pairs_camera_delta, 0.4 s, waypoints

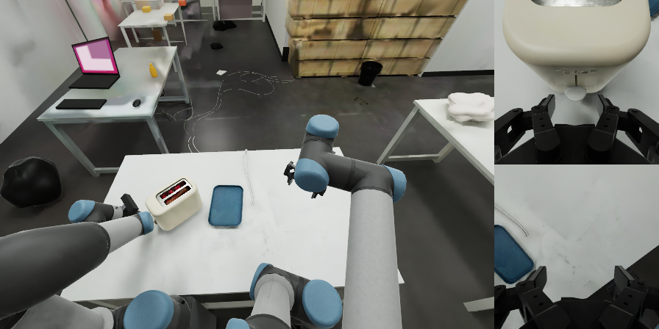R 194 88 744, 1 64 77, 79 47 -40, 85. L -455 251 943, 35 34 87, 68 55 -49, 55. Camera 973, -1 -66 -75

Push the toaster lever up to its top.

R: position x=+0 y=+0 z=+0 | L: position x=+2 y=+10 z=+15 rotation rx=+0.0 ry=+0.0 rz=-0.1 grip=-35
